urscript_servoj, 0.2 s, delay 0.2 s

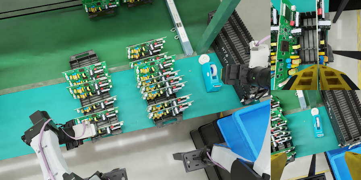R joints -26 76 98 -84 -6 -11, 252 -335 309, 46 -10 -88, -23 -97 0, 94. L joints 26 85 55 -72 30 116, 213 244 99, 7 -51 -86, -100 -6 -4, 2. Camera 80 71 939, 30 -7 -95, -23 -97 0
servoj([-0.4528, 1.3266, 1.7021, -1.4643, -0.1053, -0.1979]) # right
rq_move(0) # right
servoj([0.4532, 1.4768, 0.9665, -1.2508, 0.5151, 2.0234]) # left
rq_move(250) # left

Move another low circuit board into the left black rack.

servoj([0.4512, 1.5280, 0.9602, -1.2378, 0.5109, 2.0200]) # left
rq_move(255) # left
